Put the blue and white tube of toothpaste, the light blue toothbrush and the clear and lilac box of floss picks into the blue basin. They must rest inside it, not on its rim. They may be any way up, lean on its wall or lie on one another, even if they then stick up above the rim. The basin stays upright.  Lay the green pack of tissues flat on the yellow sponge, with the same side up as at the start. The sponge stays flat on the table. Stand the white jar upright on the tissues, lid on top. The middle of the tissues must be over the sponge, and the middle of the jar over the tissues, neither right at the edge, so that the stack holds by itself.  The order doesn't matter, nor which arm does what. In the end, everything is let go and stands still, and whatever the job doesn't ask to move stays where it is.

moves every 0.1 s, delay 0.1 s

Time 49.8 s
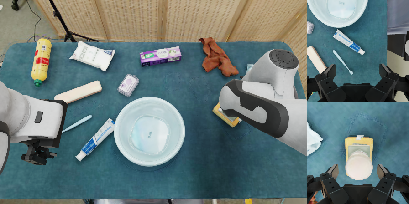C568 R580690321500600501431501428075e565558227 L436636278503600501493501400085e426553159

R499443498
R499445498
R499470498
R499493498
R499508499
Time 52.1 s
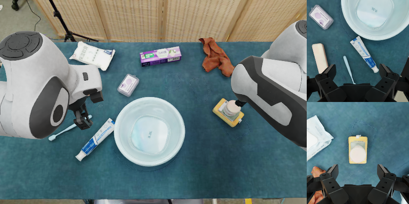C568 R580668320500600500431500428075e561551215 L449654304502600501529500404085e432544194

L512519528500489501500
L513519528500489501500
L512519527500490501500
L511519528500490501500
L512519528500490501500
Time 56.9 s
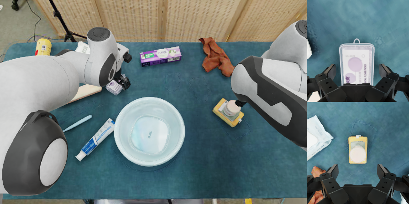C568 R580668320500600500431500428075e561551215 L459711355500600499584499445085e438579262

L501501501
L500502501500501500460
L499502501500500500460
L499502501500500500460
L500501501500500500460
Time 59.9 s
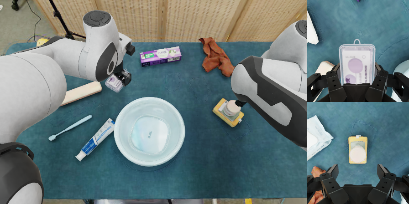C568 R580668320500600500431500428075e561551215 L465686346500600499584500445059e439563246

L519485469
L518489470
L517497471
L518498472
L518497471
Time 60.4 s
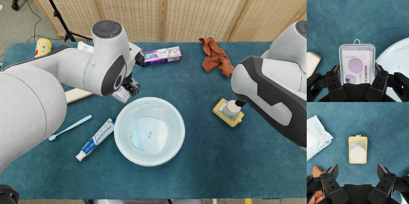C568 R580668320500600500431500428075e561551215 L474681331500600499583500445059e440556236

L518499472
L517502471
L518504471
L518505472
L517506473
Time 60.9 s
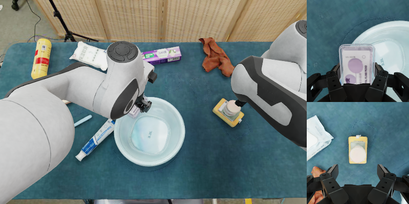C568 R580668320500600500431500428075e561551215 L484681316500600499583500445059e442552228

L517511473
L517514473
L515520476
L513523479
L511529485
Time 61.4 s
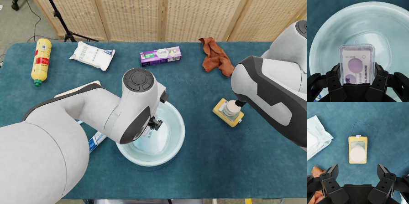C568 R580668320500600500431500428075e561551215 L492688301500600499584499445059e444552226

L509530489
L505519495
L502516499
L501515500
L502520499
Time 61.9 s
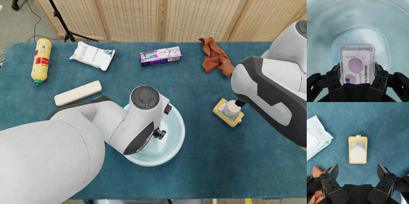C568 R580668320500600500431500428075e561551215 L495700297500600499584500445059e447555231

L502517499
L501506502
L501505502
L501507501
L501510501
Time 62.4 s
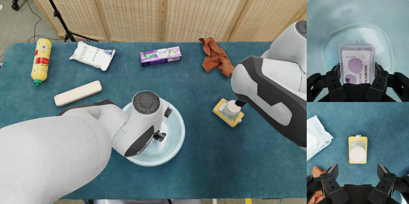C568 R580668320500600500431500428075e561551215 L495705296500600499584499445059e449557235

L501509502
L501507502
L500507501
L501506501
L501503501
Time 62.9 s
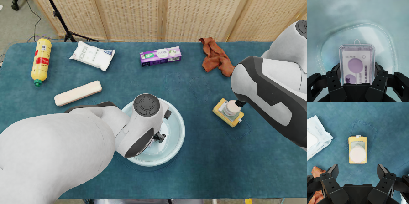C568 R580668320500600500431500428075e561551215 L495709296500600499584499445059e451559237

hold
hold
hold
hold
hold
hold
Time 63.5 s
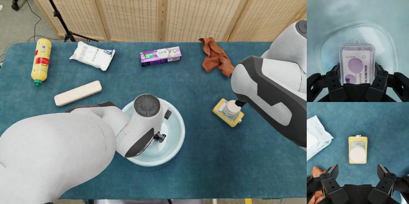C568 R580668320500600500431500428075e561551215 L496710296500600499584500445059e451560238

hold
hold
L500500501500500500517
L500500501500500500517
L500500500500500500517
L500500499500500500511
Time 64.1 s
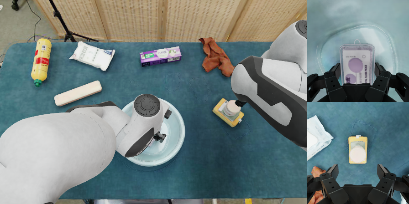C568 R580668320500600500431500428075e561551215 L496710296500600500584500445069e451560238

hold
hold
hold
L499483500
L499465500
L491447499499503500500
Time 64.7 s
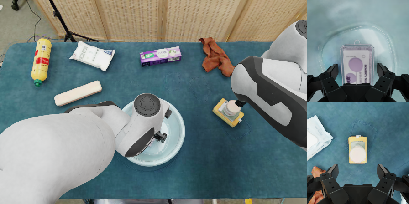C568 R580668320500600500431500428075e561551215 L496706297500600500584500445076e450558235

L484444499499505500500
L470457501499506500500
L463467502499507500500
L462482502499506499500
L465489504500504499500
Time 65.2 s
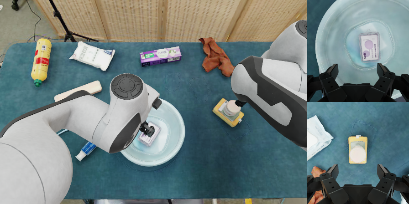C568 R580668320500600500431500428075e561551215 L483683298500600500578500437076e440548218

L468497502499504500460
L467499503499505500460
L465498504500505500463
L465499503500505499472
L466500503500505499481
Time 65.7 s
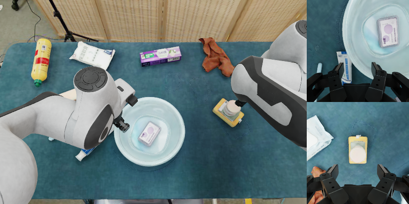C568 R580668320500600500431500428075e561551215 L465681301499600500573500431051e435547213

L467501503500504499490
L466501504500504500500
L466502503500505500500
L466502504500505500500
L466504504500505500500
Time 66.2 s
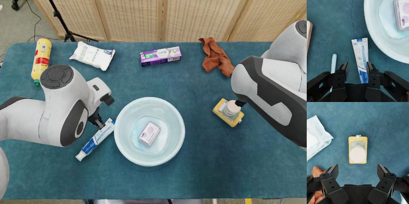C568 R580668320500600500431500428075e561551215 L446682303500600500567500426036e432546213

L466506504500505500500
L466507505500505500500
L467509505500505500500
L468510505499505500500
L482507503
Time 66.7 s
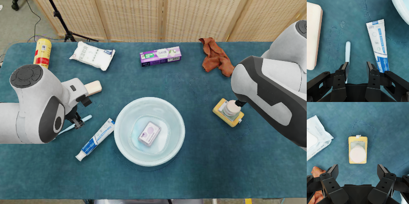C568 R580668320500600500431500428075e561551215 L430684305500600500561500420036e429547216

L485508503500502499500
L487510503501503499500
L482514502500503499500
L489509502
L497506502
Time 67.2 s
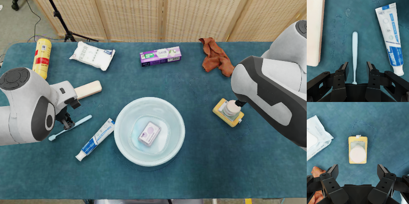C568 R580668320500600500431500428075e561551215 L419691307500600500556500417036e428549222

L498507501500502500500
L496511500
L496510501
L497507501
L498506501500501499500
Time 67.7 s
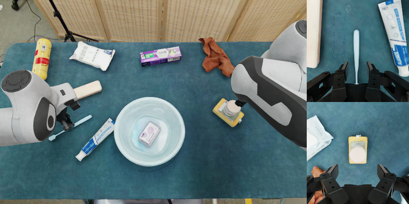C568 R580668320500600500431500428075e561551215 L418694307499600499555500416036e427550226

L497507501
L497506501500502500500
L499503501
hold
hold
